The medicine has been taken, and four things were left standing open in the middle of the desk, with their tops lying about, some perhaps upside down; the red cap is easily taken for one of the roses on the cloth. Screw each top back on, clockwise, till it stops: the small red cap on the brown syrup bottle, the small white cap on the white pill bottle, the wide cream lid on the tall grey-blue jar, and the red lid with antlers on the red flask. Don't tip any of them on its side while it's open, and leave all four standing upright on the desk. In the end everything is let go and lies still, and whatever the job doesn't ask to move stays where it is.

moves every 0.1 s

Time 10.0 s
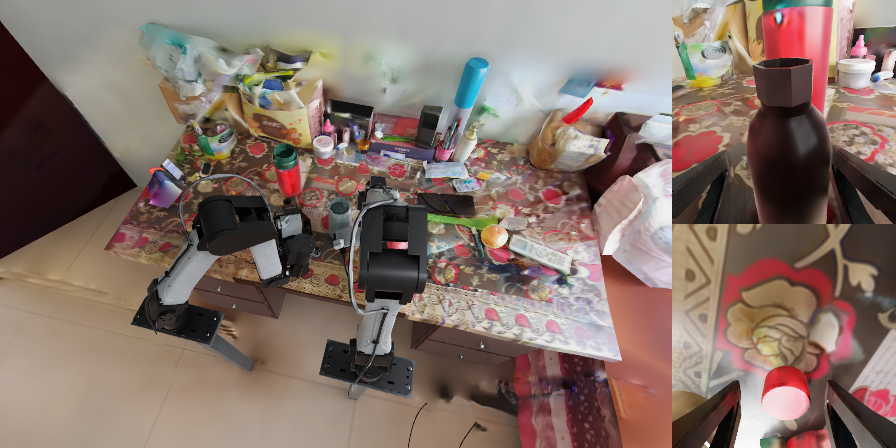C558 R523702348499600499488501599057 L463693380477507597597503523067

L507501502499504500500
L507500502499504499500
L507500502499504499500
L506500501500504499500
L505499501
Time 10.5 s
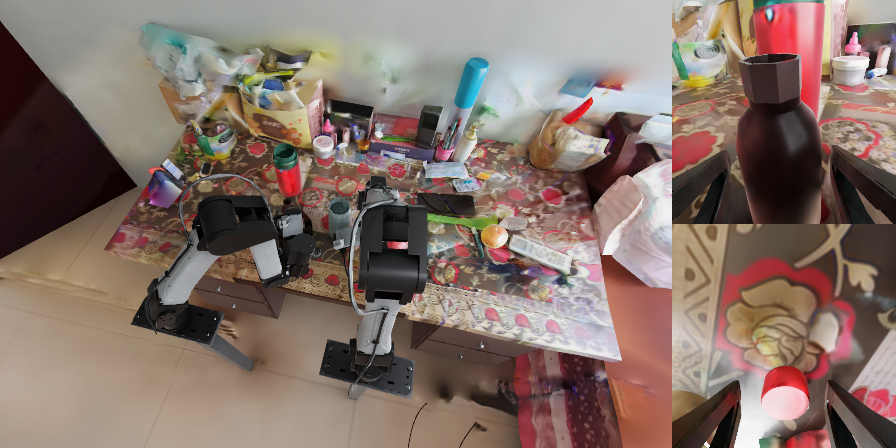C558 R523702348499600499488501599057 L465693380480507598598503520067

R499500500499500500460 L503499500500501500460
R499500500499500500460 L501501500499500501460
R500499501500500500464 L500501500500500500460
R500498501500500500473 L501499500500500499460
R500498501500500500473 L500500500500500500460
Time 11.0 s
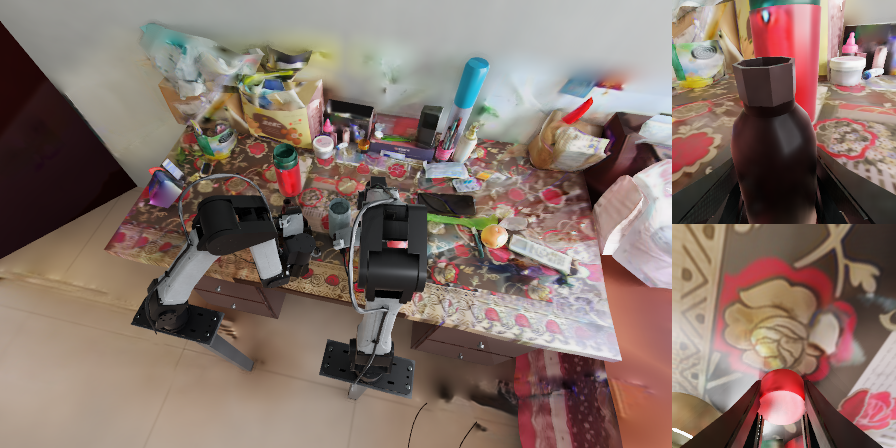C558 R523703349499600498488501599028 L465693380480507598598503519042

R500498502500500500473 L500500500500500499460
R500489502501499500490 L504498493500503500490
R500479502501499501490 L507495487500507500490
R496466503503498502490 L509499482500509500490
R493455506506497503490 L511502479500510500490
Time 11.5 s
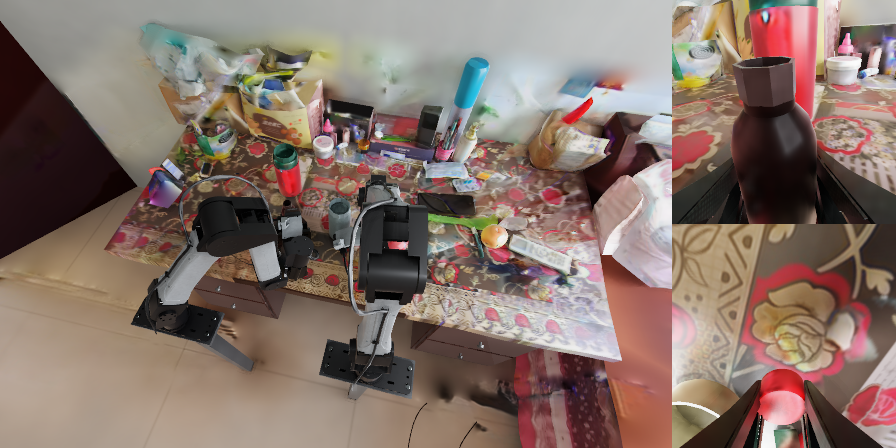C558 R523698345498600493487507599028 L466693378484507598599502516042

R491453508508497503490 L512504481500510500490
R487452508508496503490 L508504487500507501490
R483453505507496503490 L504504491500504502490
R479452504507495504490 L502504493499503502490
R482463506507496504490 L502504493499503502490
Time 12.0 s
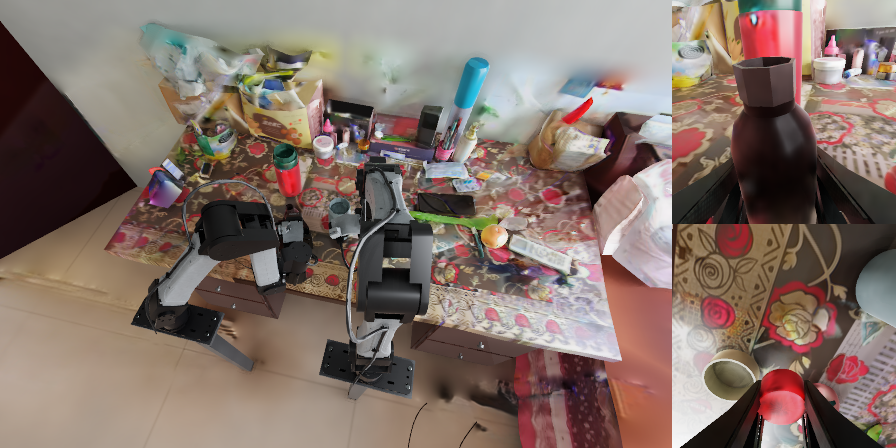C558 R520682345496600496483504598028 L468693376489507599599501511042

R480464507507496504490 L502504493499503502490
R477461505506495504490 L502504493499503502490
R472455505507494504490 L502504493499503502490
R478463506508496504490 L502504495499503502490
R475466508508497504490 L501503496
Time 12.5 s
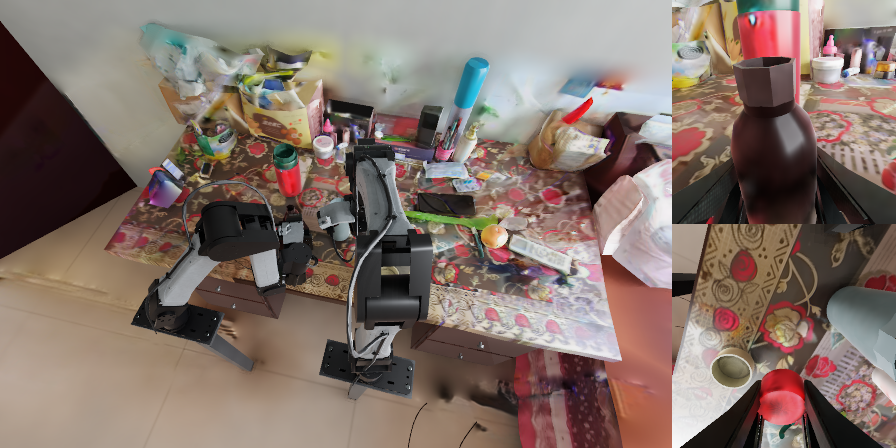C558 R513669346494600499476500597028 L468693375489507599599502511042

R471465508506497504490 L501503496
R465461511507495504490 L501503496
R473472510506497504490 L501503497
R471481513504497504490 L501503497
R467485516502497504490 L501503497
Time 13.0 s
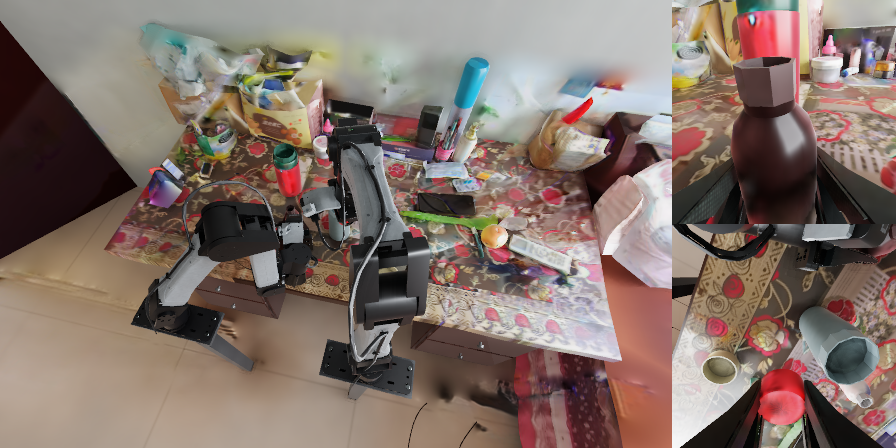C558 R504658350492600504469493595028 L468693375490507599599502510042

R459483520502495504490 L501503497
R458489522502495503490 L501503497
R458496524502495503490 L501503497
R459501525501495502490 L501503497
R470501516501497502490 L501503497
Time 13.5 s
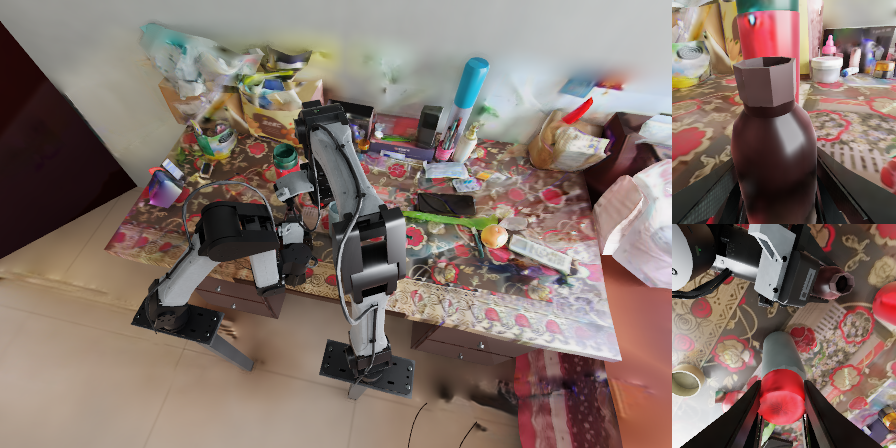C558 R489657360490599505460491591028 L468693375490507599599502510042

R471505516501496501490 L501503497
R470509519501496500490 L501503497
R466514523500494499490 L501503497
R474513517500496499490 L501503497
R480513514500496498490 L501503497
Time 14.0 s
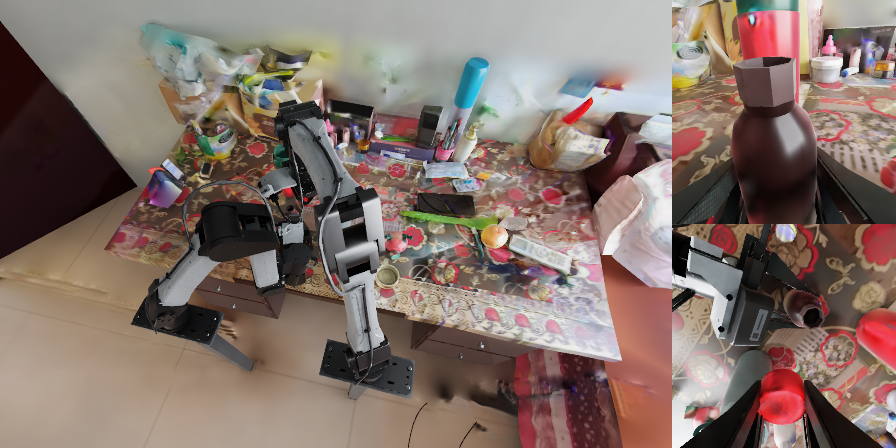C558 R479663367491600502454494588028 L468693375490507599599502510042

R483510513501496497490 L501503497
R483511513501496497490 L501503497
R485512510500496497490 L501503497
R487509508501496498490 L501503497
R489505506501496498490 L501503497
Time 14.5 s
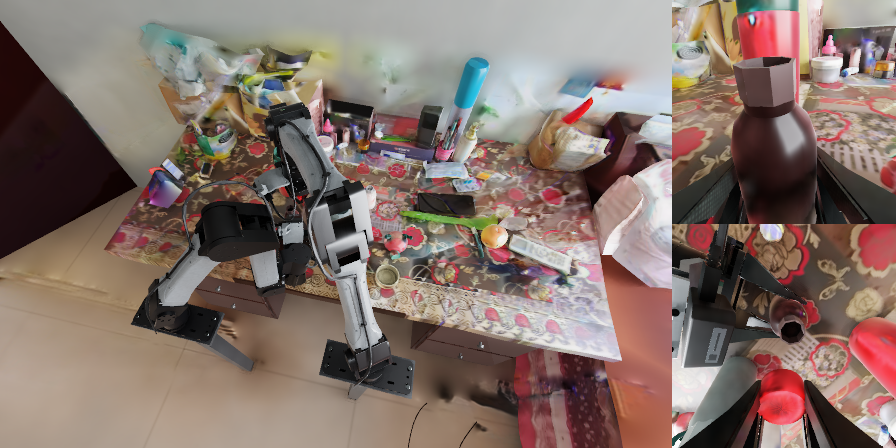C558 R475668372494600501451496587028 L468693375490507599599502510042

R491504504501495498490 L501503497
R492505503500495497490 L501503497
R493507502499494496490 L501503497
R493508502498493496490 L501503497
R493508502499493496490 L501503497
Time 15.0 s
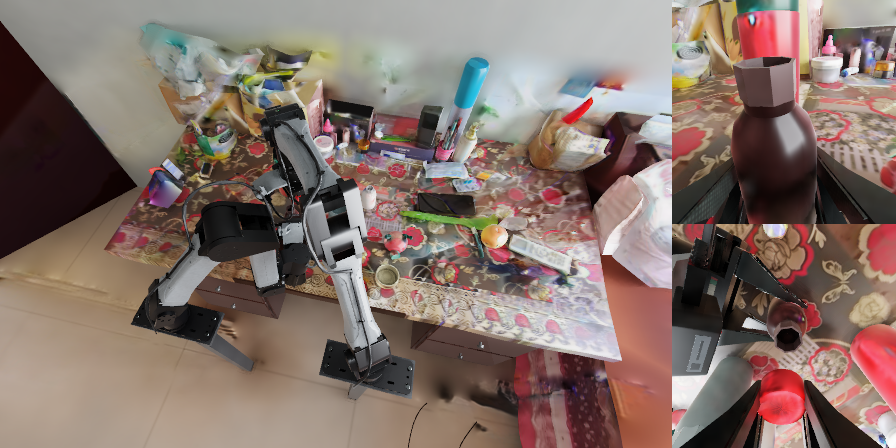C558 R474671373498600498446500584028 L468693375490507599599502510042

R494504502500495497490 L501503497
R494501501501496498490 L501503497
R494499501501497499490 L501503497
R494499500 L501503497
R494499500 L501503497
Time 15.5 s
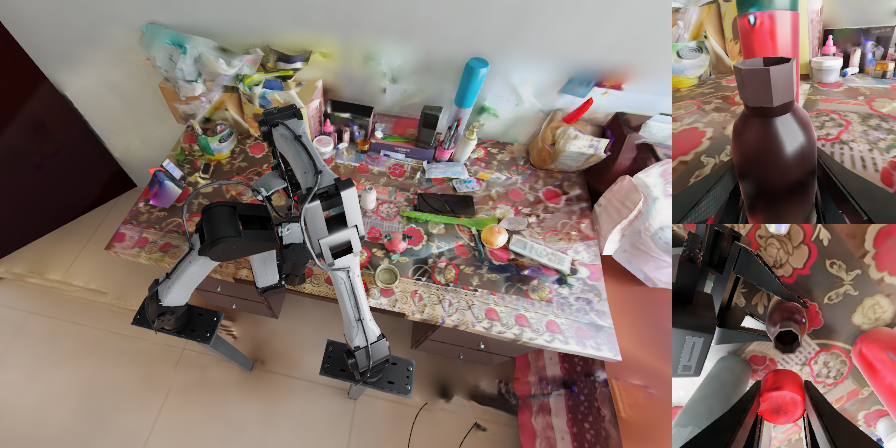C558 R474672373499600498444501583028 L468693375490507599599502510042

R494499500 L501503497
R495500500 L501503497
R498500500 L501503497
L501503497
L501503497
L501503497
L501503497
L501503497
R493507496 L501503497
R488512492 L501503497
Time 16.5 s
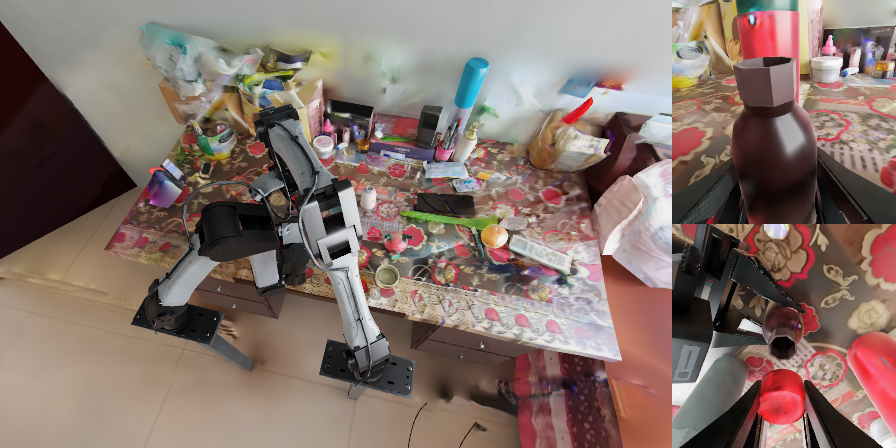C558 R472672373500600499442501582028 L468693375490507599599502510042

R489513490 L501503497
R495511491 L501503497
R500508496500503500490 L501503497
R502509497500503500490 L501503497
R502509497501503500490 L501503498
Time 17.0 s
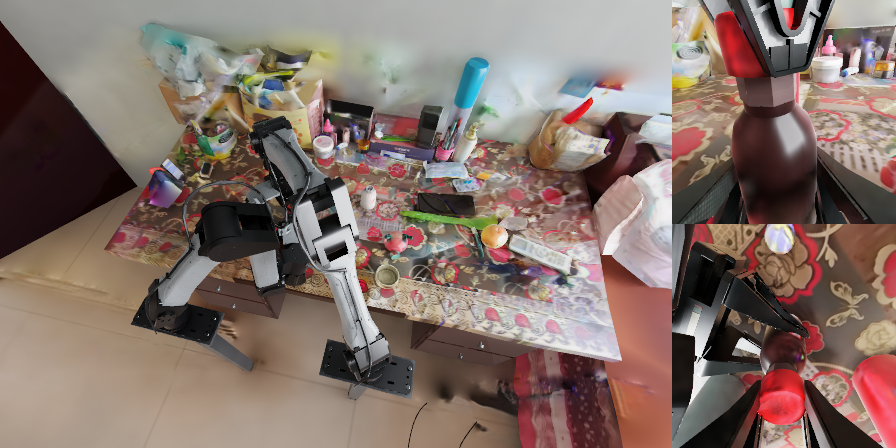C558 R469679371501600496441504581028 L468693375490507599599502510042

R501505498501503501490 L501503497
R501502498501503501490 L501503498
R501502498502503501490 L501503498
R501505498502503501490 L501503498
R501507498 L501503498
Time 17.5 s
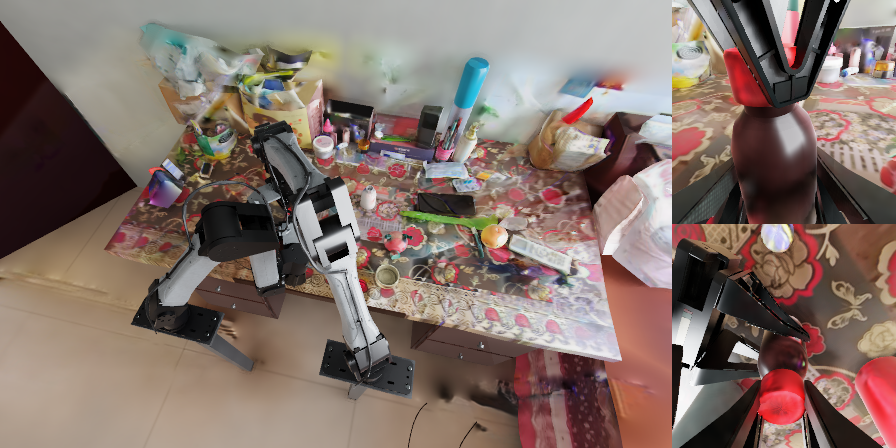C558 R469681371501600498442502581028 L468693375490507599599502510042

R501510498 L501503498
R501510498 L501503498
R501510498 L501503498
R501510498 L501503498
R501510498 L501503498
R501510498 L501503498
R501510498 L501503497
R501510497 L501503498
R501510498 L501503498
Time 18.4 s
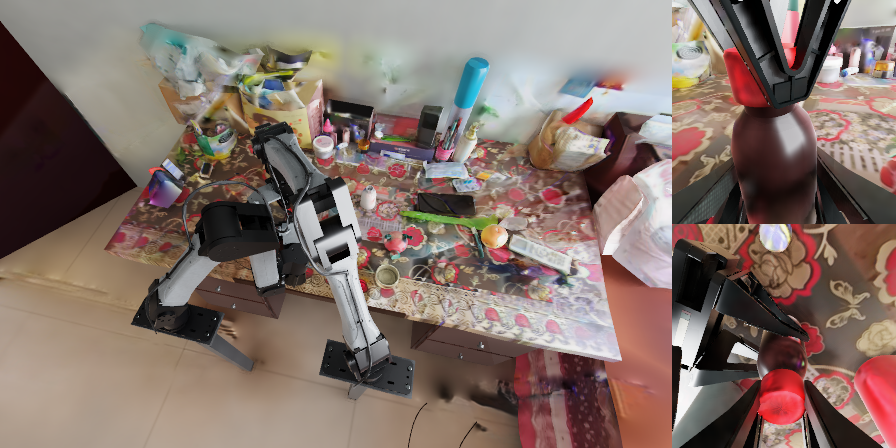C558 R469681371500600499442501582028 L468693375490507599599502510042

R501510498 L501503498
R501510498 L501503498
R501510498 L501503498
R501510498 L501503498
R501510497 L501503498
R501510498 L501503497
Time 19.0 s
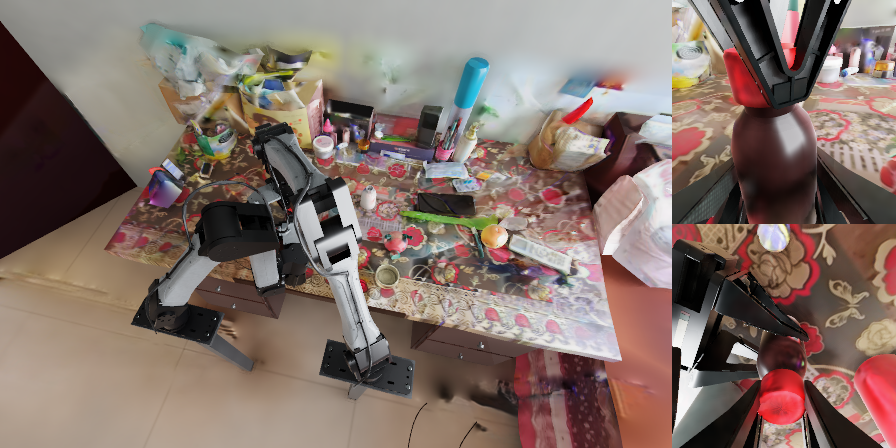C558 R469681371500600500443500582028 L468693375490507599599502510042

R501510498498508500504 L501503497
R501510499498516500500 L501503498
R501510499498527500500 L501503498
R501510499498535500500 L501503498
R501509499498541500500 L501503498
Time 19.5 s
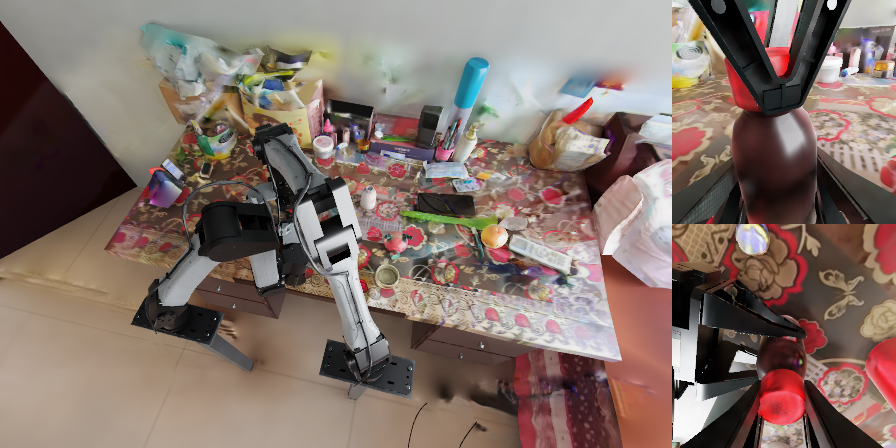C558 R469681371500600500463500593028 L468693375490507599599502510042

R501509499498544500500 L501503498
R501509499498546500500 L501503498
R501509499498547500500 L501503498
R501509499498547500500 L501503498
R501509499498547500500 L501503498
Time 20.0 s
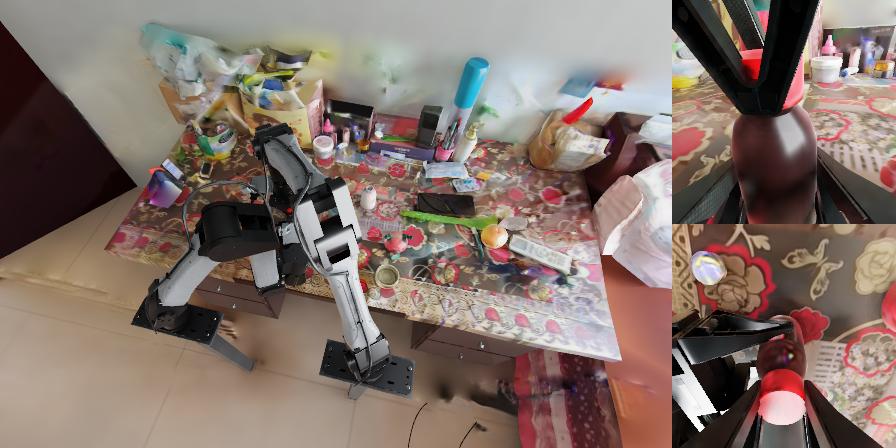C558 R469681371500600500515500599028 L468693375490507599599502510042

R501509498498547500500 L501503497
R501509498498547500500 L501503497
R501509498498535500500 L501503498
R501510498498523500500 L501503498
R501509498498513500500 L501503497
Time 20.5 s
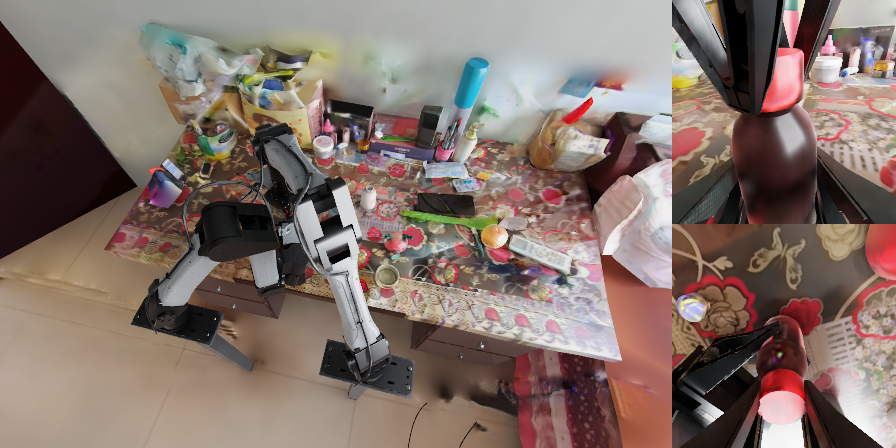C558 R469681371500600501553500585028 L468693375490507599599502510042

R501509498498508500500 L501503498
R501509498498505500500 L501503498
R501509498498504500500 L501503498
R501509498498503500500 L501503498
R501509498498503500500 L501503498
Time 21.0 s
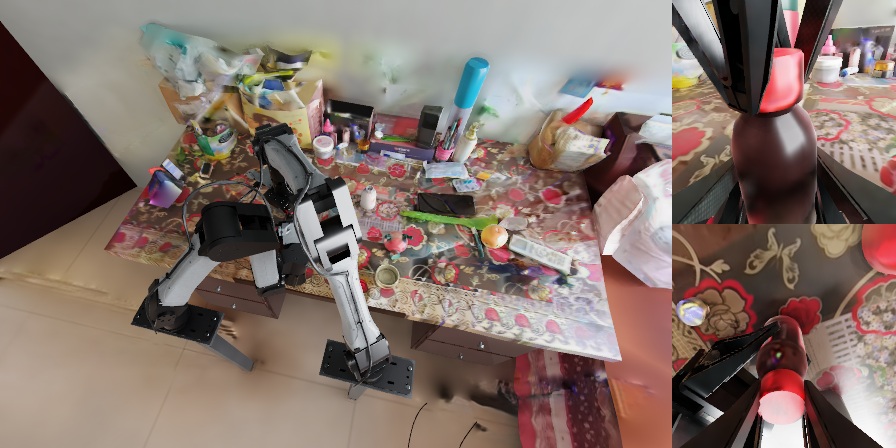C558 R469681371500600501556499583028 L468693375490507599599502510042

R501509498498502500500 L501503498
R501509498498502500500 L501503498
R501509498 L501503497
R501509498 L501503498
R501509498 L501503498
R501508498498509500500 L501503497
R502508498498517500500 L501503498
R502508498498536500500 L501503498
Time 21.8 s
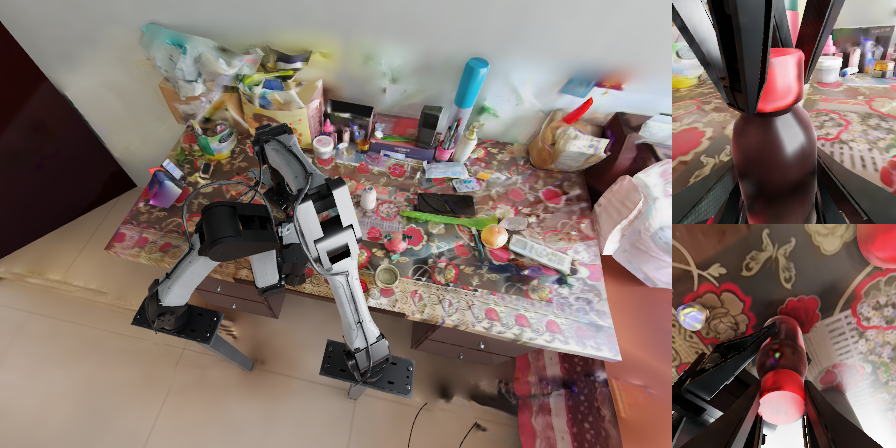C558 R469681372500600501563499578028 L468693375490507599599502510042

R501508497498552500500 L501503498
R501508497498565500500 L501503498
R501508497498574501500 L501503498
R501500497498561501500 L500503498
R501491497497543501500 L500503498
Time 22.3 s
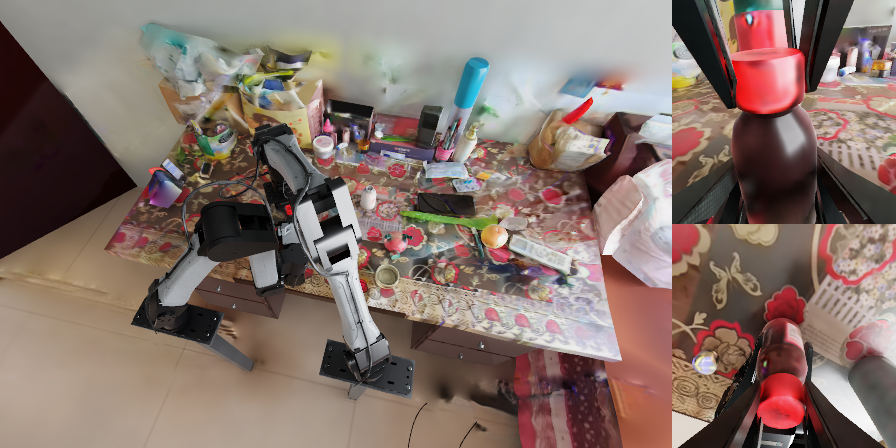C558 R469681372501600502596498529029 L468693375491507599600502509042

R501492496497526501500 L500503498
R499492498499516501500 L500503499
R498492500500512502500 L499503500
R499492500500511502500 L499503500
R498492500500510502500 L499503500
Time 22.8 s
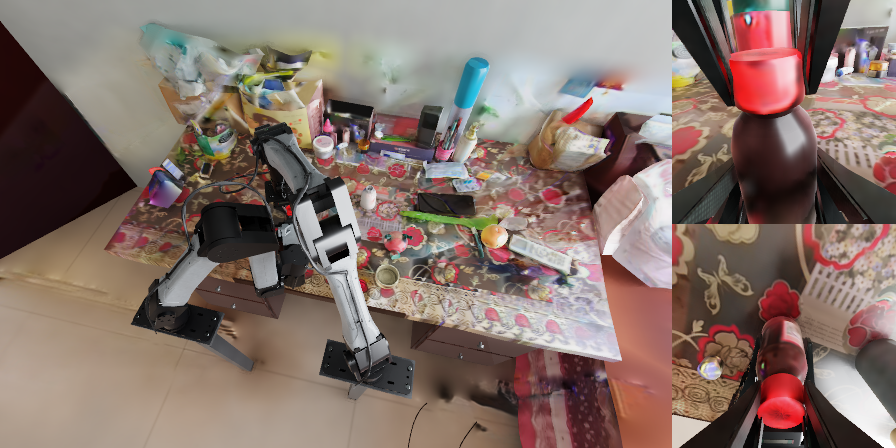C558 R470681371502600500598498519028 L469693374492507599600501508042

R498492500500509502500 L498503501
R498492500500508502500 L498503501
R498492501501507502500 L498503501
R498492501501505503500 L498503501
R498493502501504503500 L498503501
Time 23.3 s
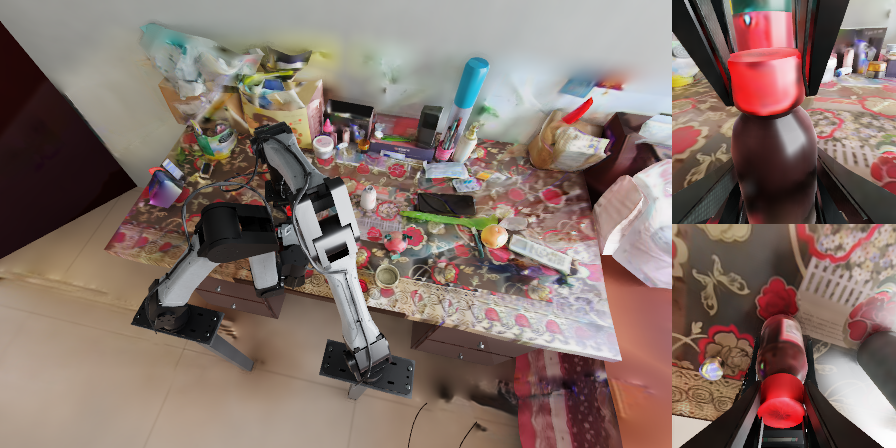C558 R470681371503600498599497513028 L469693374493507599600500507042

R497493502502503503500 L498503501
R496493501502501503500 L497503502
R496493501 L497503502
R497493501 L497503502
R497493501 L497503502
R497494501 L497503502
R497494501 L497503502
R497494500 L497503502
R497494501 L497503502
R498494501 L497503502
R498494501 L497503502
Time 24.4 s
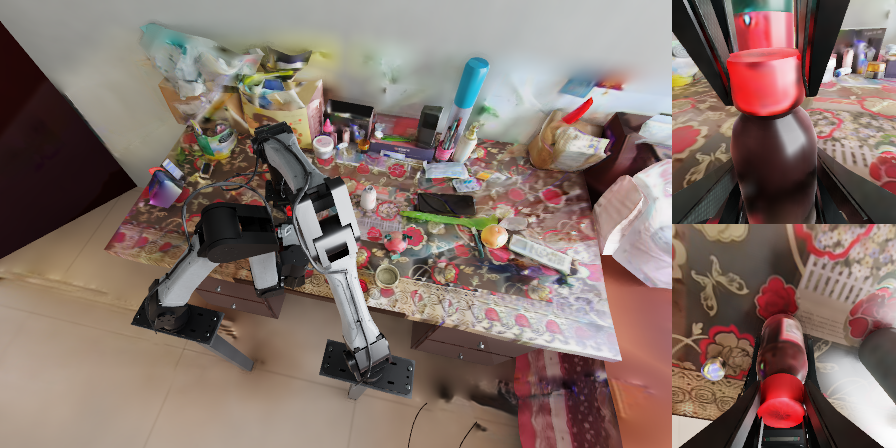C558 R470681371502600498599498511028 L469693374493507599600500507042

R498494501 L497503502
R498494501 L497503502
R499495501 L497503502
R499495501 L497503502
R499495501 L497503502
R499495501 L497503502
R499495501 L497503502
R499495501 L497503502
R499495501 L497503502
R499496501 L497503502
R499496501 L497503502
R499496501 L497503502
R500497500 L497504502
R500497501 L498504502
R500498501 L498505502
L498505502
L498505502
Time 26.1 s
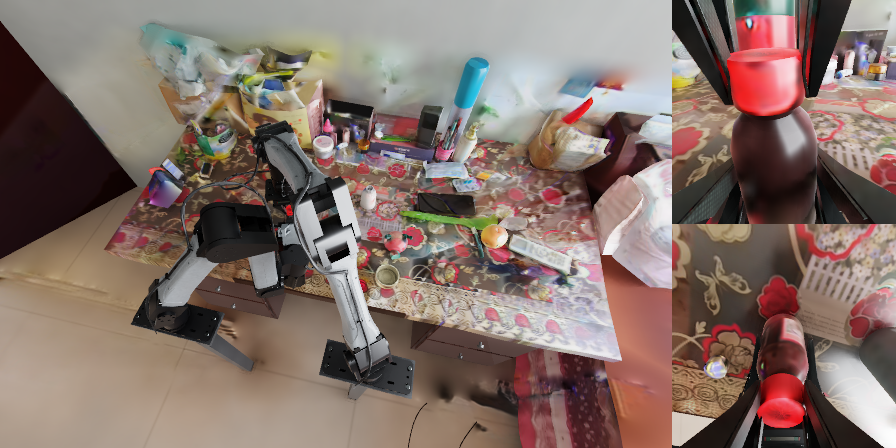C558 R470680371501600498599499511028 L469692374492507599600500508042

R500499500500500500517 L499503501500500501490
R500499500500500500517 L499502501
R503503500499498498510 L501501501
R510529496493497491500
R513544494489497488500
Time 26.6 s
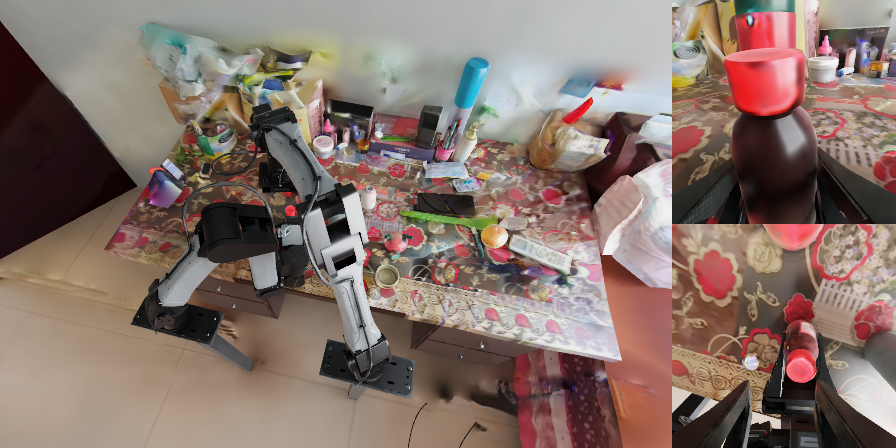C558 R466667373489599510599510508044 L468693374492507599600501508042

R513539493490497488500
R511524495494497491500
R510511497498497493500
R509503497500497494500 L500494502
R508496498502498496500 L499488503500499501490
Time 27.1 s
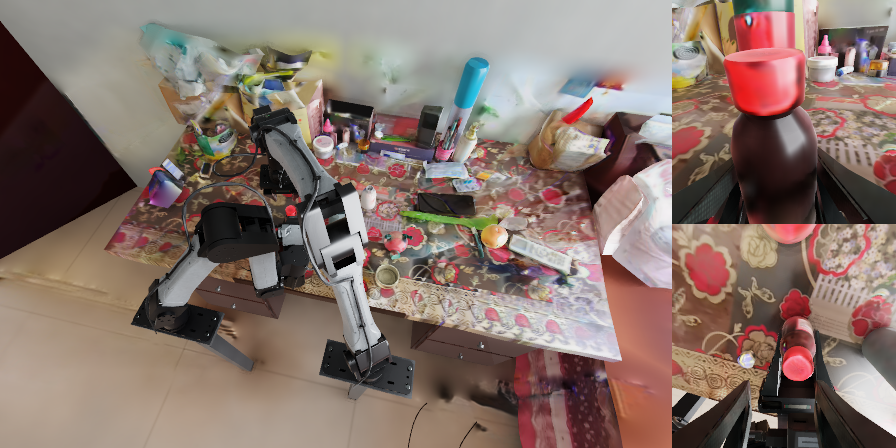C558 R467667372491599509599509508044 L469693374492507599600503508042

R508493498503498496500 L494488511500495501490
R508495499503498497500 L490488518500491499490
R509499500503499496500 L488490521501488497490
R509503500502499496500 L486490525502486494490
R511506500502500496540 L487495519503489494490
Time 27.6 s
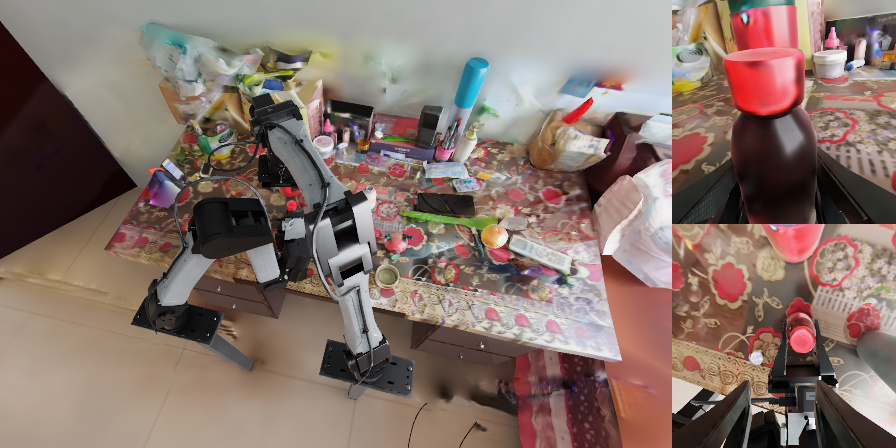C558 R467657372486597519599512509054 L468693378487510599599508512042

R513507501501501496540 L489498512503491494490
R515509501501501496525 L492500508503493495490
R516509502501501496507 L494501507503494496490
R518511502501502496500 L494501506502494497526
R520512503501502496500 L495501505501495498526
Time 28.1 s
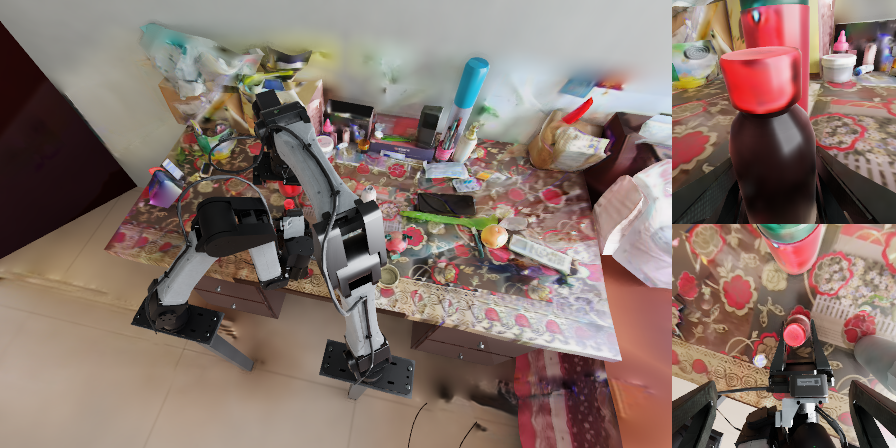C558 R469652371483595526598516509089 L466694379484509598599506516055

R520513502500502496500 L495500504501495498522
R520514502500502496500 L496496503503496495500
R520515502500502497500 L498493496502497496500
R520516502499502497500 L499491489501498497500
R521517502499502497500 L500485481500500499500
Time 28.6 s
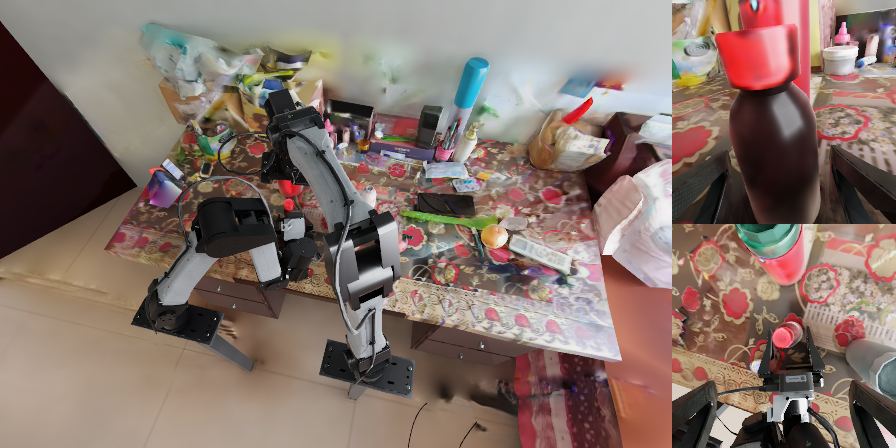C558 R474649371481592534598518506089 L466695377484510598599509515067

R520517503499501497500 L503479473500503499500
R519518502499501497500 L502478469500506500500
R519518502499500497500 L502477468499508500500
R519518501499501498500 L503479468497510502500
R519518502499501498500 L507480468496512501500
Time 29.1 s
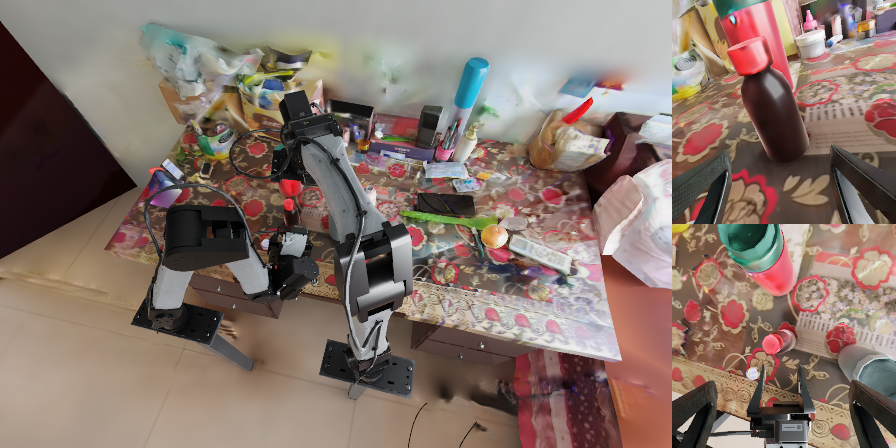C558 R479648372479589540598522504089 L468692363498517599596527497067

R519518502499501498500 L513482471494513500500
R519519503498500498500 L517484472493514501500
R519520503498500498500 L524484475491514500522
R519520504498500498500 L529485477490514500522
R518520504498500498500 L537484480488513500511
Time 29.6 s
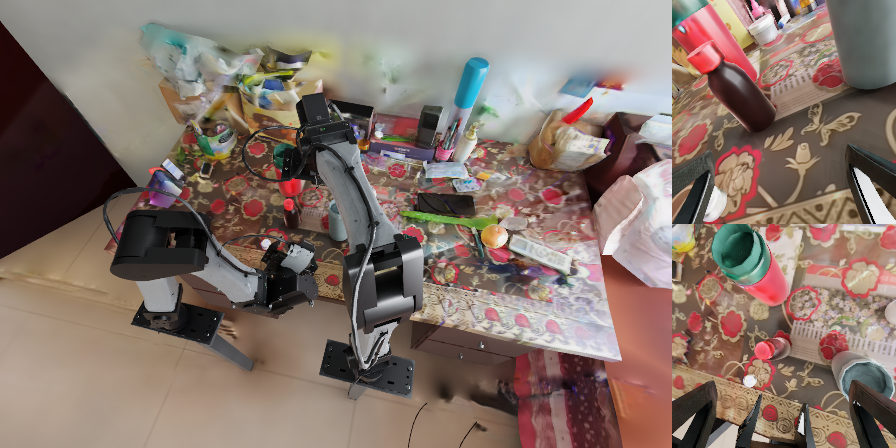C558 R485646372476586546597525502089 L473692351514533593586543472088

R518520504498500498500 L546480481487513499500
R518520504498500498500 L550477482486512498500
R518520505497500498500 L552476482485512499500
R518519505497500498500 L554476483485512500500
R518520506498500498500 L555474483484512501500
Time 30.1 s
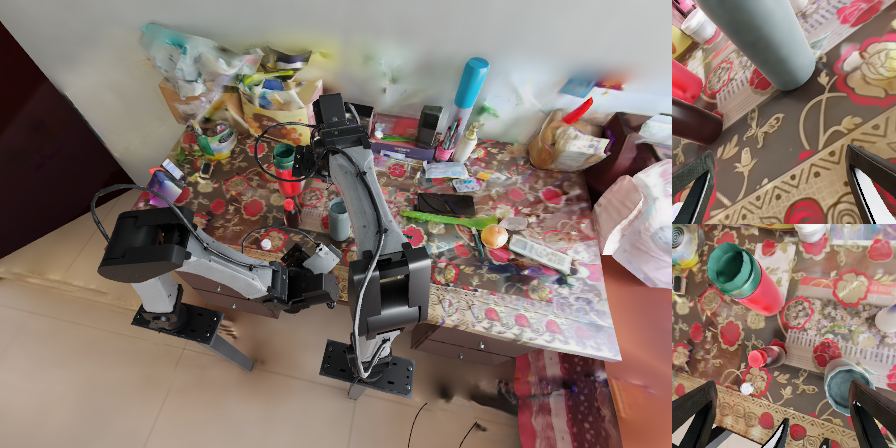C558 R490645374475582551596529501089 L488690343523555580572545448088

R518520506498500498500 L555476484483512502500
R518520506497500498500 L555480485483512504500
R518519507497500499500 L553484488483512506500
R518519508497500499500 L552485490482511506500
R518520508497500499500 L551485493482511505500
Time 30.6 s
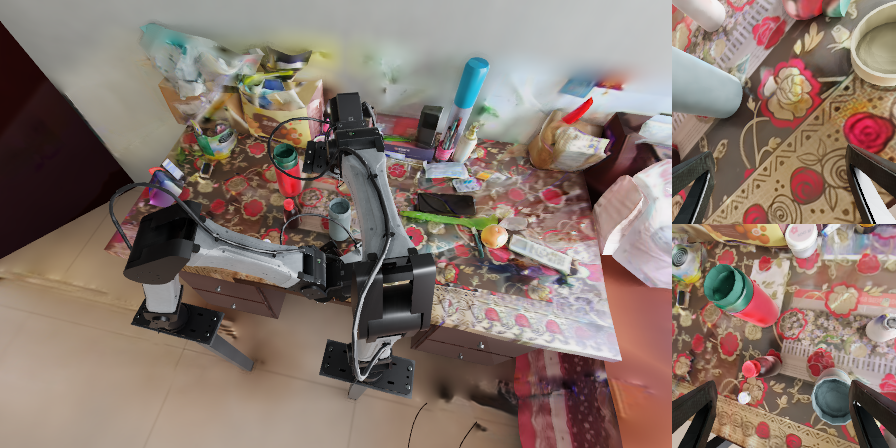C558 R496643376473579555595532500089 L507687335523577559555540426088

R517520508497500499500 L549485497482510505500
R517520508496500499500 L546487499482511505500
R517519509496499499500 L545488500482511504500
R518518510497499499500 L541491501481512503500
R517517512497499499500 L538494501481512503500
